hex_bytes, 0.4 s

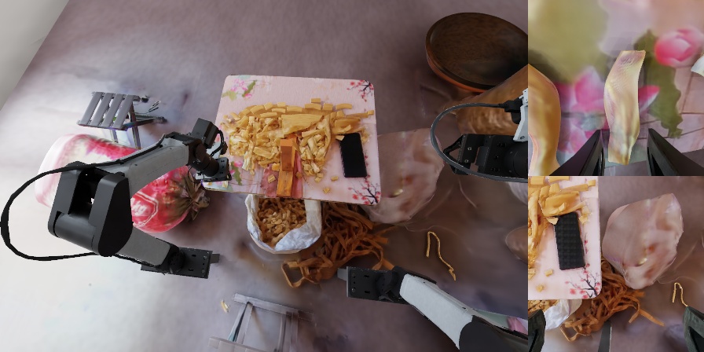R 382 408 176, 7 87 48, 99 -1 -12, 98. L -174 712 243, 25 97 -2, 97 -25 -2, 33. Camera 731, -5 94 33, 100 5 0

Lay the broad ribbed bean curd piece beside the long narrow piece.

80080080080080080000089590C66680B7AA920A85
